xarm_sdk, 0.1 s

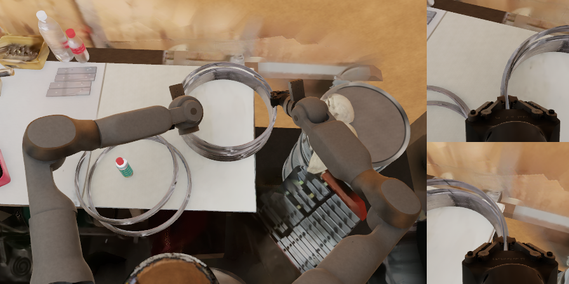R 738 -259 120, 67 22 -71, 31 -95 0, 7. L 637 77 121, 47 14 -87, 31 -95 1, 8. Camera 28 -41 1259, 40 -1 -91, 3 -100 2
right.set_servo_cartesian([737.8, -259.0, 119.8, -179.9, -45.0, 17.9])
right.set_gripper_position(60)
left.set_servo_cartesian([637.1, 76.8, 120.6, 179.5, -29.3, 18.1])
left.set_gripper_position(68)

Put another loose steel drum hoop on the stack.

right.set_servo_cartesian([736.8, -260.3, 115.1, -180.5, -44.3, 18.3])
right.set_gripper_position(0)
left.set_servo_cartesian([636.7, 77.5, 112.2, 179.1, -28.9, 18.3])
left.set_gripper_position(0)
